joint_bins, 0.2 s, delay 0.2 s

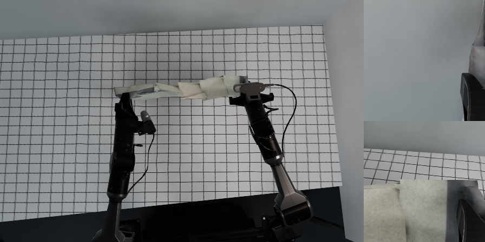R joints 19 105 -104 -16 43 23, 521 -165 297, 78 4 -63, 5 -100 0, 12. L joints -15 88 -86 21 26 59, 474 233 388, 93 -2 -35, -35 -12 -93, 12. Camera 240 65 1461, 14 0 -99, -4 -100 0

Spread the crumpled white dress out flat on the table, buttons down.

131 115 144 130 134 129 0 124 117 135 125 143 128 0
